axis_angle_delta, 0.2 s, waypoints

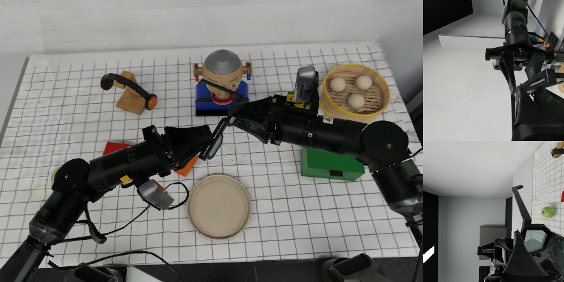R 259 -40 435, 36 92 -14, 4 -16 -99, 31. L 216 19 438, 26 -95 17, 2 -17 -99, 15. Camera 4 3 857, 44 1 -90, -3 -100 -3

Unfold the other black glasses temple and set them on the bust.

right position: 0.0 0.0 0.1; rotation: 0.59 0.36 0.72 0.6; gripper: 2.0
left position: 0.1 0.1 0.0; rotation: -0.72 0.54 -0.43 0.1; gripper: 0.4
